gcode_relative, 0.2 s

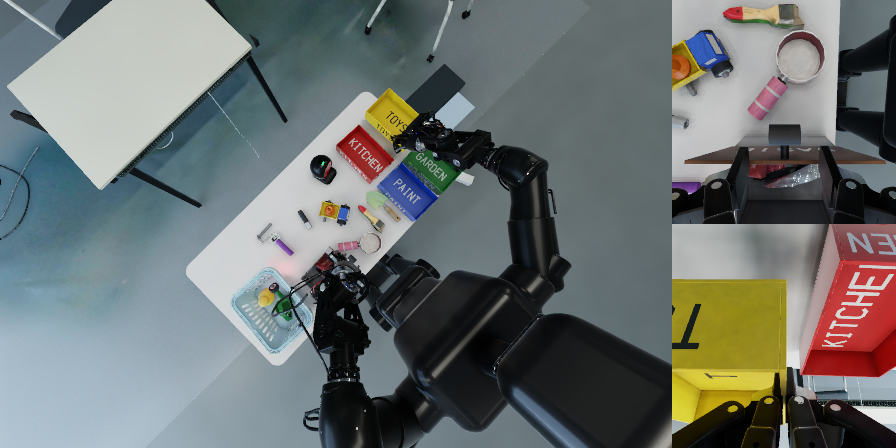R 531 -418 125, 64 -1 -77, -1 100 -2, 4. L 315 70 270, 1 -27 -96, -100 -3 -1, 55. Camera 385 66 1047, 7 -7 -100, -71 -71 0

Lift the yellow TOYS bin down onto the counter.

T1 G91 G1 X0.9 Y0.3 Z-16.4 A-0.1 B-0.2 C0.1 S0.0
T2 G91 G1 X0.2 Y0.8 Z0.4 A0.2 B-0.2 C0.1 S55.6
